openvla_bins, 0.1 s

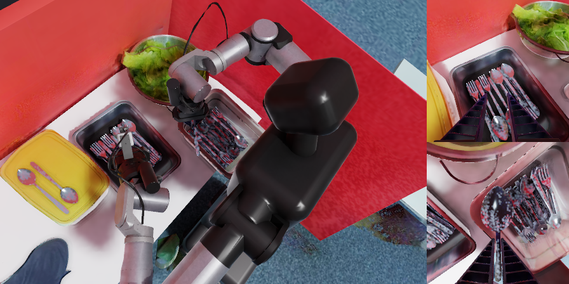R -76 -65 1111, -5 33 94, 97 -19 12, 13. L -289 9 995, -38 -51 77, 92 -21 32, 33. Camera 1176, 22 -36 -91

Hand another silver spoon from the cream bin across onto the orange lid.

116 129 123 125 133 143 0 148 125 134 125 134 142 83
